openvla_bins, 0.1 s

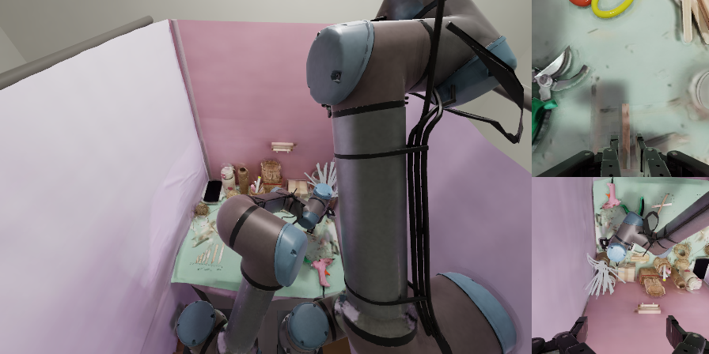R 209 -162 539, 2 30 96, -100 -4 3, 88. L 229 272 1066, -1 70 71, 42 -64 64, 22. Camera 987, 1 -70 -71

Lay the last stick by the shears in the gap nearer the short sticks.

128 128 128 128 128 128 255 128 130 130 128 128 128 65
